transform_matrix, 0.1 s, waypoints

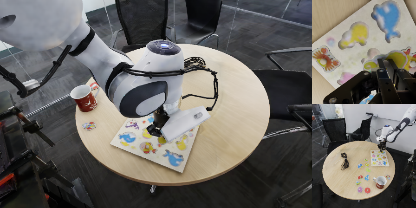R 552 -231 71, 0 5 -100, -99 17 0, 12. Camera 341 -493 589, 39 56 -73, 75 -65 -9
matrix: -0.170 -0.985 0.004 0.552 -0.984 0.170 0.048 -0.231 -0.048 0.004 -0.999 0.071; gripper: 0.012

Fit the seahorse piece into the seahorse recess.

matrix: 0.284 -0.958 -0.024 0.604 -0.956 -0.285 0.068 -0.270 -0.072 0.004 -0.997 0.041; gripper: 0.000
